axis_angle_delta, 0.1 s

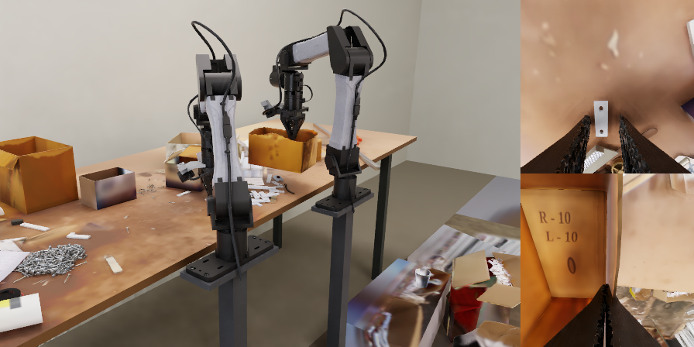R 242 -317 149, 1 -1 -100, 16 -99 1, 2. L 316 -33 13, 0 0 -100, 87 -50 0, 33. Camera -580 854 454, 60 -74 -29, -78 -63 0

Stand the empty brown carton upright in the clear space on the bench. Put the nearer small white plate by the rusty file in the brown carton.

right position: 0.0 0.0 0.0; rotation: 0.19 0.40 -0.90 0.1; gripper: 0.1
left position: -0.5 0.5 -0.5; rotation: 0.71 0.55 -0.44 1.1; gripper: 1.4
